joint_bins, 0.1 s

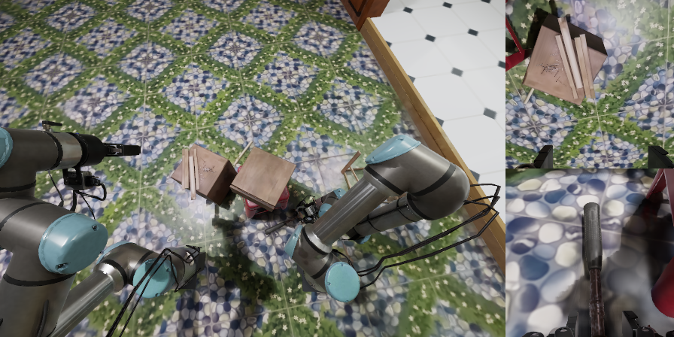R joints 48 -40 145 -162 -77 19, 252 -279 -310, -24 52 -82, 91 42 0, 45. L joints 73 -126 112 -103 -81 -14, 375 377 314, 47 1 -88, 1 100 2, 87. Camera 132 -22 799, 36 2 -93, 2 -100 -1

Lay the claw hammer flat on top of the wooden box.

129 130 128 127 128 127 130 128 128 128 128 128 128 254
